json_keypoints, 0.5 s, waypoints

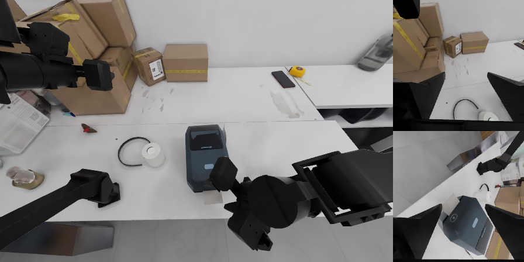R -14 -59 155, 11 66 -74, 47 63 62, 86. L 248 281 324, 84 -10 -54, -12 -99 -1, 86. Camera -86 -12 532, 58 3 -81, 4 -100 -1
{"right": {"points": [-28.0, -137.5, 244.2, -39.0, -91.8, 121.8, 10.4, -25.4, 187.9]}, "left": {"points": [147.4, 292.2, 388.5, 241.6, 228.0, 323.7, 254.3, 333.2, 324.6]}}

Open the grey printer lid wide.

{"right": {"points": [-29.9, -182.5, 205.2, -29.2, -134.9, 83.0, -11.1, -61.7, 157.6]}, "left": {"points": [147.6, 292.1, 388.6, 241.8, 227.9, 323.7, 254.4, 333.2, 324.5]}}
